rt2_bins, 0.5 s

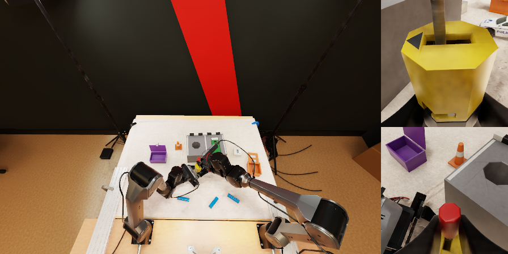R 299 21 136, 55 58 -60, 73 -68 1, 16. L 298 27 21, 51 -77 -38, -83 -55 0, 46. Camera -68 43 876, 63 4 -77, 2 -100 -3

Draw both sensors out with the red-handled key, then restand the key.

0 128 125 129 129 129 200 255 128 128 128 128 128 128 252
